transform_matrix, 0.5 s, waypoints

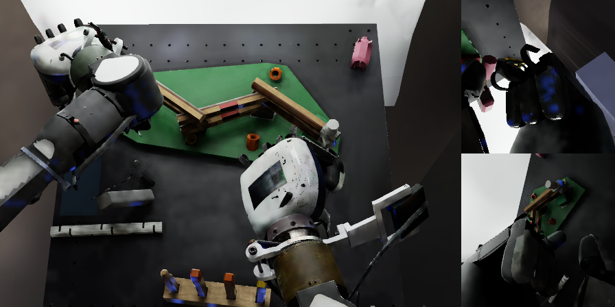R 370 -106 157, 13 7 -99, -93 -33 -14, 20, tips 41 93 65, 42 48 70, 23 74 2, 36 73 -13, 47 71 -29. L 562 166 81, 22 -26 -94, 63 77 -7, 12, tips 35 -90 74, 32 -50 76, 25 -73 17, 41 -70 5, 56 -67 -8. Camera 153 -24 854, 38 1 -93, -4 -100 -3
right matrix: 0.339 -0.932 0.126 0.370 -0.940 -0.334 0.065 -0.106 -0.019 -0.141 -0.990 0.157; gripper: 0.020; thumb: 0.041 0.093 0.065; index: 0.042 0.048 0.070; middle: 0.023 0.074 0.002; ring: 0.036 0.073 -0.013; little: 0.047 0.071 -0.029
left matrix: -0.744 0.633 0.216 0.562 0.581 0.771 -0.259 0.166 -0.330 -0.067 -0.941 0.081; gripper: 0.012; thumb: 0.035 -0.090 0.074; index: 0.032 -0.050 0.076; middle: 0.025 -0.073 0.017; ring: 0.041 -0.070 0.005; little: 0.056 -0.067 -0.008

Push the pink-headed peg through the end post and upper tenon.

right matrix: 0.082 -0.994 0.070 0.292 -0.846 -0.032 0.533 -0.071 -0.527 -0.103 -0.843 0.161; gripper: 0.018; index: 0.042 0.049 0.070
left matrix: -0.745 0.631 0.217 0.562 0.580 0.773 -0.257 0.163 -0.330 -0.066 -0.942 0.080; gripper: 0.000; index: 0.032 -0.049 0.076
